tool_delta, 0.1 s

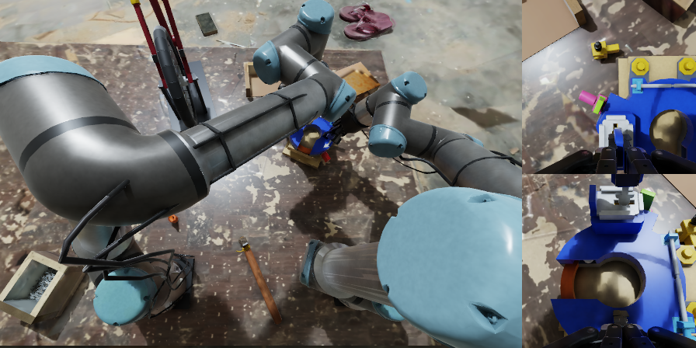R 253 667 404, -31 94 15, 45 0 90, 0. L 129 607 473, 2 100 1, 89 -1 -45, 8. Camera 780, 2 93 36, 100 -2 0

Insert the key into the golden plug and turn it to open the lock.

R500500500500500500501 L500500506500500500492
